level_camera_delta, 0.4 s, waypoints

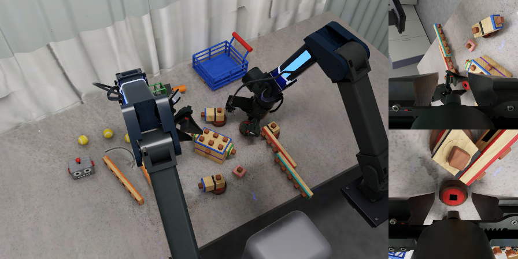R 172 1015 755, -24 97 8, -32 0 -95, 68. L -6 844 599, 79 61 -2, -60 79 13, 45. Camera 1037, 0 81 59, 100 1 0

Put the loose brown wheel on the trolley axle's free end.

R498506501500500500496 L500500500500500500501
